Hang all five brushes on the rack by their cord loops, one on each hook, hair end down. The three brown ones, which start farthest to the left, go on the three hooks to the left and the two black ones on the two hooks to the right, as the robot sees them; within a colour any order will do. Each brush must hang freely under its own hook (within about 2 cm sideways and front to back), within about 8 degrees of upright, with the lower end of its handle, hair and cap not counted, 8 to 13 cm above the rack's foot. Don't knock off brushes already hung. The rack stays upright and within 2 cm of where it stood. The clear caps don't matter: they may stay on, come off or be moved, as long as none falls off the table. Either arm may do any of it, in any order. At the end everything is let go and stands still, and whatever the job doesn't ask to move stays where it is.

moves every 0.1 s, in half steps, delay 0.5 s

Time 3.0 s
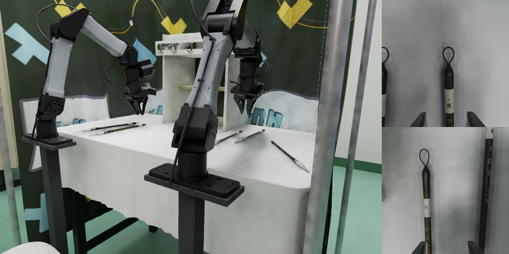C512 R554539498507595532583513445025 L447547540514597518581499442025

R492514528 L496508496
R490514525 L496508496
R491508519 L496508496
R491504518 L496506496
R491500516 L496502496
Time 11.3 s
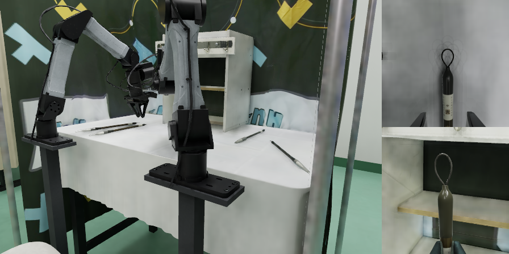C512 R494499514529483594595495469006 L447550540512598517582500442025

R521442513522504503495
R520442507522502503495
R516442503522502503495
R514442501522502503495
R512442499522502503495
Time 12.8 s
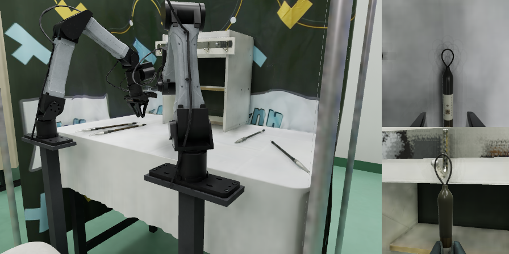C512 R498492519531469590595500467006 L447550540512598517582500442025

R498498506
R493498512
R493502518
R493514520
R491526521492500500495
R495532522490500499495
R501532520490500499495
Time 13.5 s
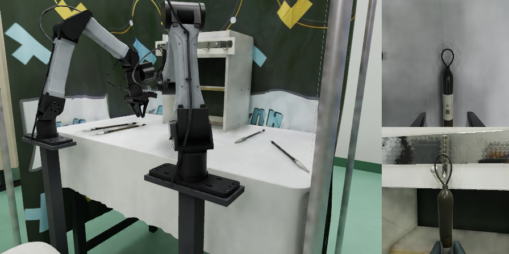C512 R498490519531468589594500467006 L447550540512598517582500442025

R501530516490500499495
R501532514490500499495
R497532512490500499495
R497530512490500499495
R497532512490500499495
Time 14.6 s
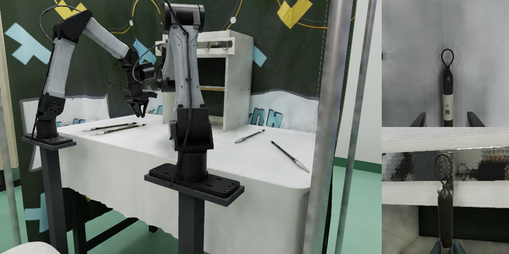C512 R497487522532466589594501467006 L447550540512598517582500442025

hold
hold
hold
hold
hold
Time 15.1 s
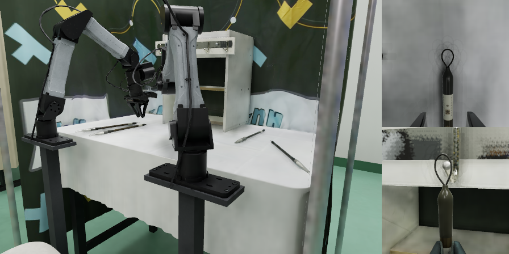C512 R497491523531469590594499467006 L447550540512598517582500442025

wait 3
R502498498
R502500500
R504500502
R504498504500498500495
R506500506
R506500508498496498495
R501502510496494498495
R501504512494494498495
R501506512494494498495
R503506512494494498495
R503508512494494498495
R505512514492494498495
R505512514492494498495
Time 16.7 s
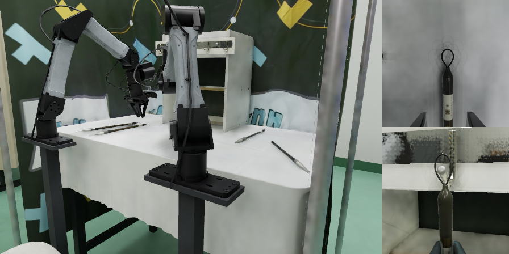C512 R498491524531469590595500467006 L447550540512598517582500442025

R507512514492494498495
R503510512494496498495
R502508508
R500506506
R500506504
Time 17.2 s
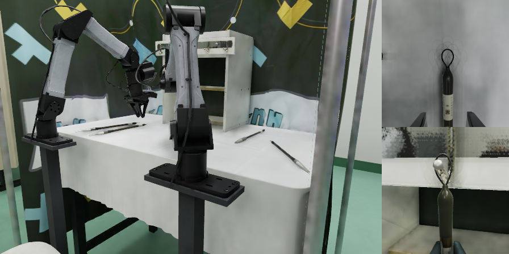C512 R499491525529471591595498469006 L447550540512598517582500442025

R500506504
R500506504
R500506504
R498506504
R498504502
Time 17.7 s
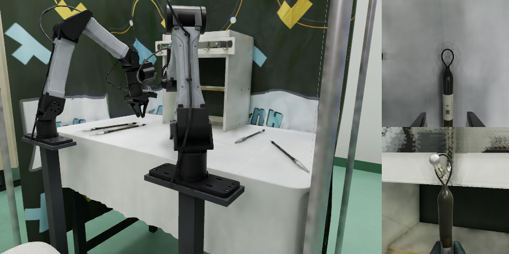C512 R500492526528473592595497470006 L447550540512598517582500442025

R498504502
hold
hold
hold
hold
hold
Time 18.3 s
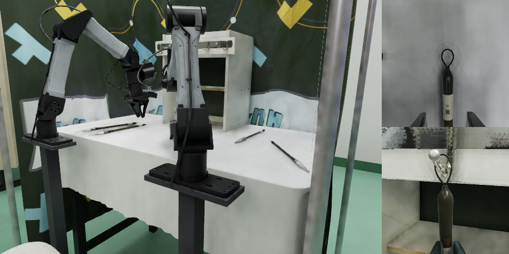C512 R500492527527473592596497471006 L447550540512598517582500442025

R500500500500500500519
R500500500500500500519
R500500500500500500514
hold
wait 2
R497502488
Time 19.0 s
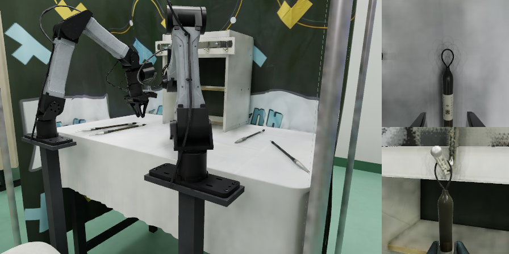C512 R500493527527474593596496471010 L447550540512598517582500442025

R493504478
R499512454496500504500
R508516432492502506500
R530508430485504511500
R552496437481508515500
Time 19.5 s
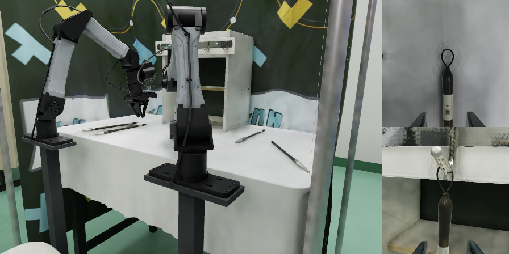C512 R500493527527474593596496471024 L447550540512598517582500442025

R549494457485508513500
R562520464477510515500
R564548466467508516500
R556552467467506516500
R560544461467506518500
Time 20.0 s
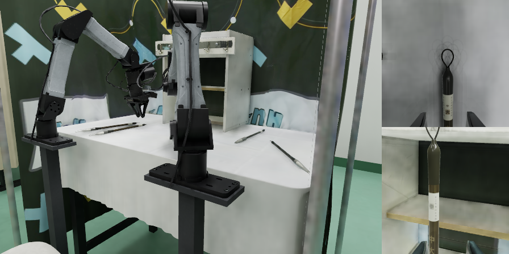C512 R501501521527482595596495472024 L447550540512598517582500442025

R558544459467506518500
R548542461469504516500
R552548459467504518500
R554552459463504520500
R546544463467502518500
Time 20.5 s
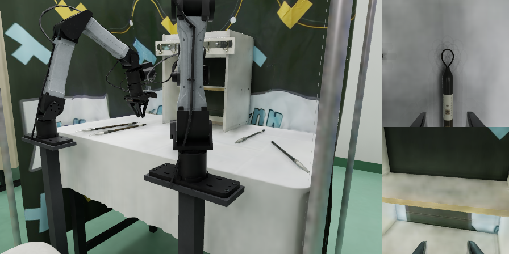C512 R513503515534498594594499466024 L447550540512598517582500442025

R552536465467504518500
R554528471469502518500
R541516476475500517500
R547520479473502516500
R551528481469502518500
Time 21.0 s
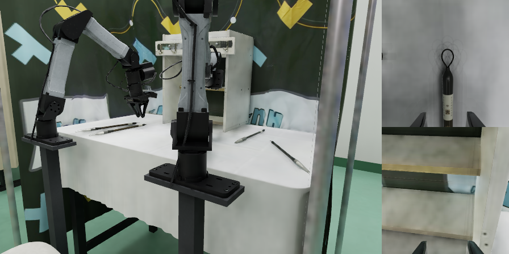C512 R526511509538520591592502461024 L447550540512598517582500442025

R541526486473500516500
R547542489467502518500
R551562489461502522500
R541554492465502518500
R547554493463504518500
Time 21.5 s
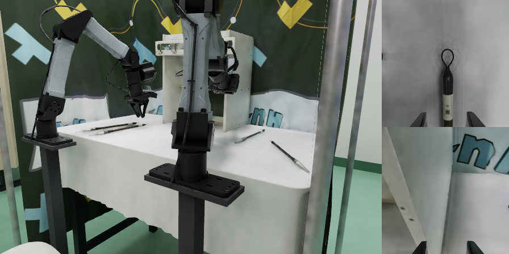C512 R540519504538543582590504456024 L447550540512598517582500442025

R548556495461504520500
R540544500467502516500
R542552500463504518500
R540556496459504518500
R530544500467502514500
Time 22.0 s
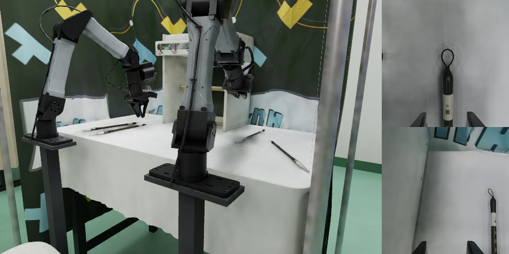C512 R553525505535561571587506451024 L447550540512598517582500442025

R524548493467502514500
R517546489467502512500
R516534497473502510500
R514536493473502508500
R511534487475502509500
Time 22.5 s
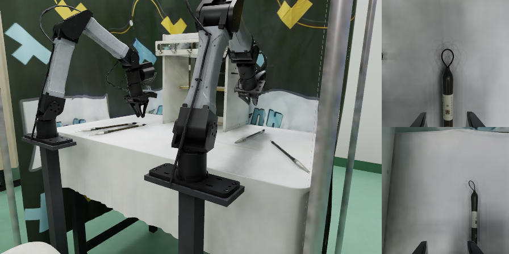C512 R564532510531576557584506446024 L447550540512598517582500442025

R511530489478502507500
R505524484482502505500
R505522484484502505500
R505520486484502503500
R511520491484502503500
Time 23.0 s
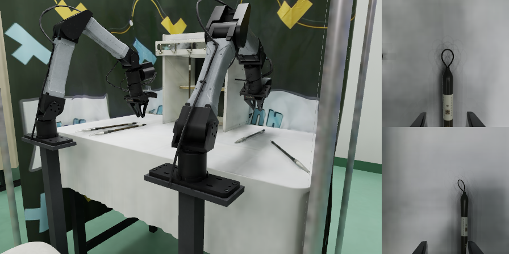C512 R569537512527584547582505443024 L447550540512598517582500442025

R509520488486502503500
R507522484486502503500
R507522482484502503500
R505518486488502501500
R503516486490502499500
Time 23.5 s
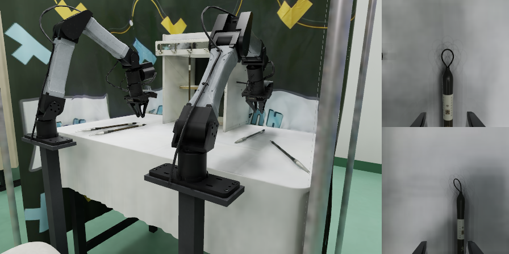C512 R571540513525588540582504442024 L447550540512598517582500442025

R499514482490502499500
R501514482490502499500
R501512484490502499500
R501512484492502500500
R501510488494500500500
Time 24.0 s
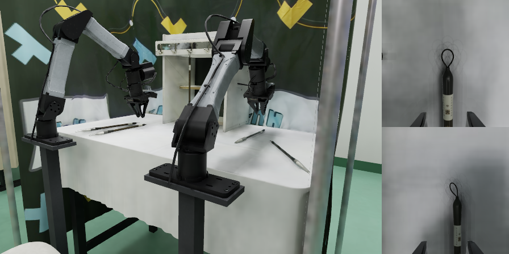C512 R573541514523590537581503442024 L447550540512598517582500442025

R500508492
R500508494
R498508494
R498508496
R498506498
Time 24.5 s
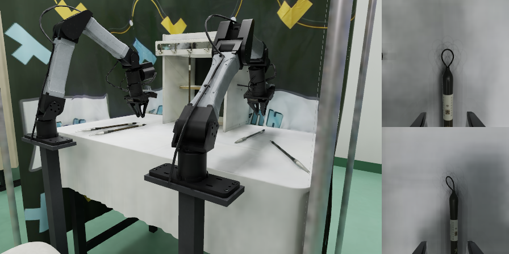C512 R572542513523591535581502441024 L447550540512598517582500442025

hold
hold
hold
R502524502500502500500
R506548500
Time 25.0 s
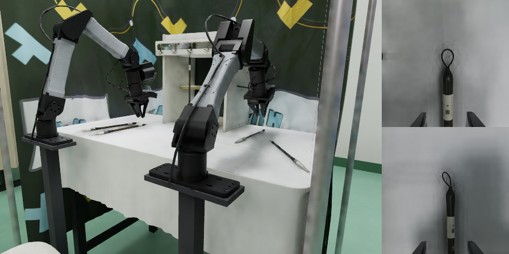C512 R572543512523591533581501441024 L447550540512598517582500442025

R506546502
R510544507
R511534515506504496500
R511534515506504496500
R509530515506502496500
R507526512506502496500
R505522512506502496500
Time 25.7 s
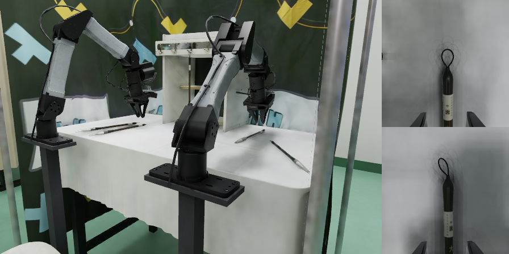C512 R572549510522593530581500441024 L447550540512598517582500442025

R507516512506502496500
R507516512506502496500
R505512512506502498500
R503516510
R503516510
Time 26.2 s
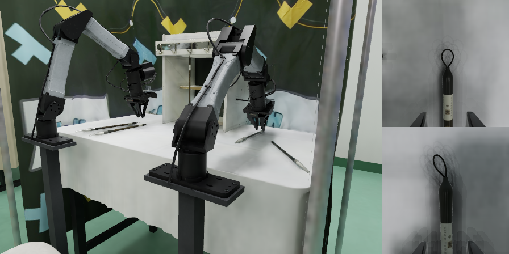C512 R572557510523593530580500440024 L447550540512598517582500442025

R504512508
R504510508
R502510506
R500510504
R502510504
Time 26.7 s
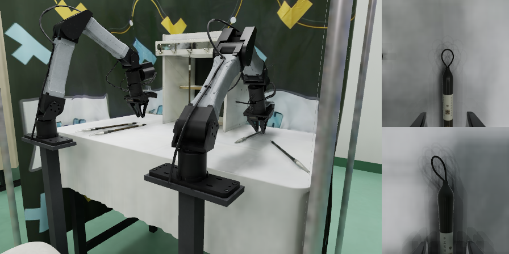C512 R573559511523592531580500440024 L447550540512598517582500442025

R500510504
R500510502
R498510500
R498510498
R498510498
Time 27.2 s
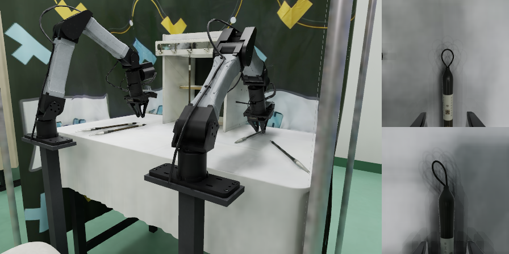C512 R573560511524591533580500440024 L447550540512598517582500442025

R496510496
R496510496
R496510496
R496510496
R496510496496500502476
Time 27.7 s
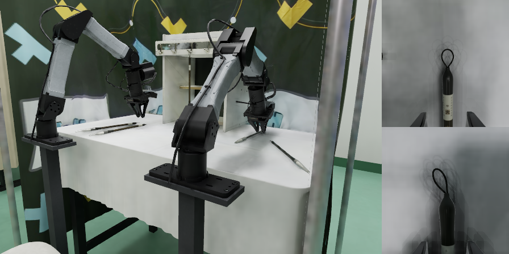C512 R574560512525591534580501440024 L447550540512598517582500442025

R496510496496500502476
R496510496496500502493
R494504494496500502495
R494504494496500502495
R494504494496500502495
R494486494
R492468494
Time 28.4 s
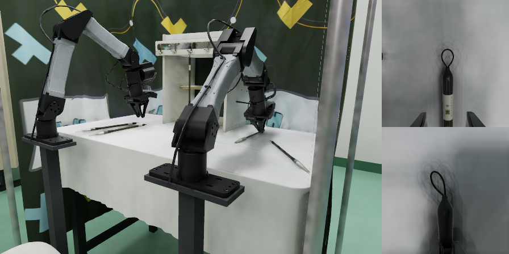C512 R574560512526590534579500439006 L447550540512598517582500442025

R486438493500498500495
R482408491506498498495
R467372482516496493495
R452338471527496488495
R465338488531496486495
R487346525535496482495
R480346527545496477495
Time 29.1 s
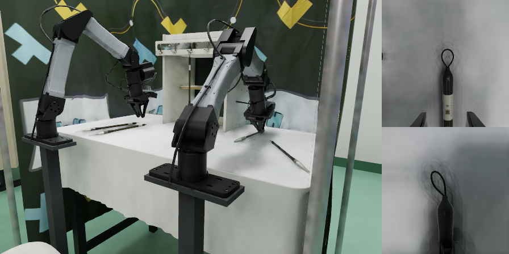C512 R574560512525591533579500439006 L447550540512598517582500442025

R456350499547496477495
R458360498541496478495
R484354527541496478495
R482338531552496473495
R458340502554498471495
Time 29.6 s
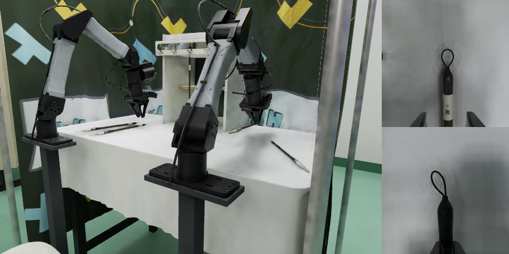C512 R567549504526590536580501440006 L447550540512598517582500442025

R456352495546498475495
R479354521541498476495
R480342527550500473495
R456342505554500469495
R454350501548500473495
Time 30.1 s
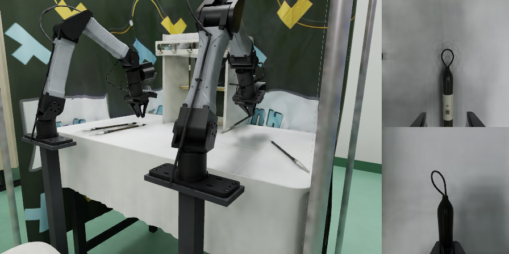C512 R559541499529584546581504442006 L447550540512598517582500442025

R475356515543500476495
R477346521552502475495
R451346507554502471495
R454356501550500475495
R471360510545500479495
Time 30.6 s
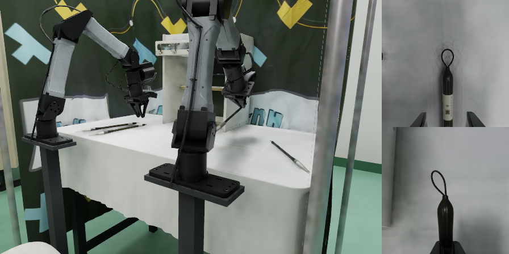C512 R549531496534574558583504445006 L447550540512598517582500442025

R475354511551504477495
R454356503556504471495
R428346502562500468495
R448350507558500473495
R459344510562504472495
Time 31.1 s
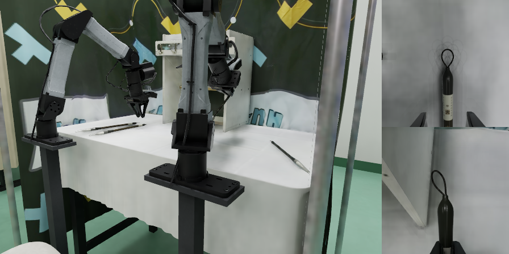C512 R539521496538563568586504449006 L447550540512598517582500442025

R461354510564506470495
R445358509568504468495
R441358513572502468495
R455356517574502470495
R469366516572504472495
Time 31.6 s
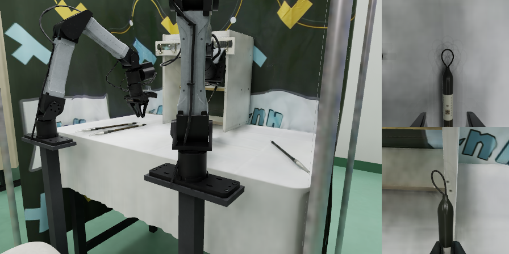C512 R527511497541545579588502453006 L447550540512598517582500442025

R471376514568502474495
R474376506568502476495
R476376503567500478495
R482384497563500482495
R486390493559500483495
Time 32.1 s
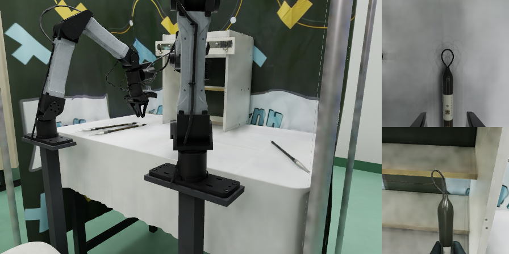C512 R516503502544515588590498456006 L447550540512598517582500442025

R494398496553500487495
R498406500547500489495
R502410502541500492495
R502406502538498494495
R504404500534500496495
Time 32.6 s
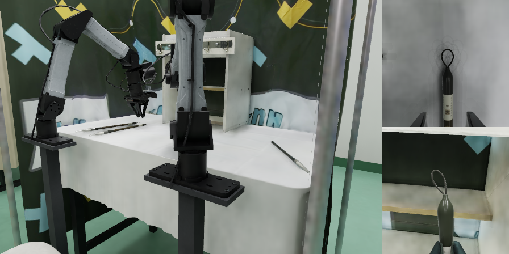C512 R512499507543489589590495456006 L447550540512598517582500442025

R506408500530500498495
R506416504528498498495
R506424506524498497495
R504428502524498497495
R500426496522498497495
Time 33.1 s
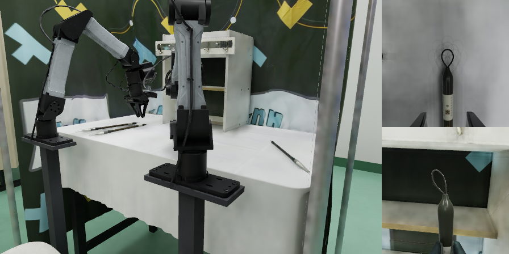C512 R511499510542478588590495456006 L447550540512598517582500442025

R496422492524498499495
R496420492524498499495
R496420492524500499495
R496420492524500499495
R499428490522500499495
